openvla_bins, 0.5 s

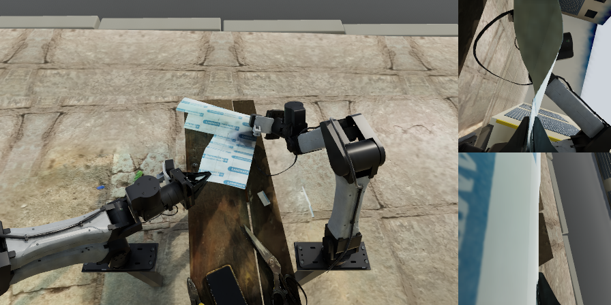R 110 -125 1026, -57 -38 73, 17 -92 -35, 2. L -63 64 774, 79 -41 46, -2 -77 -64, 3. Camera 873, 0 -53 -85

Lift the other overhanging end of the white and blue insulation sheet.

128 128 128 128 128 128 0 129 128 127 128 132 128 0
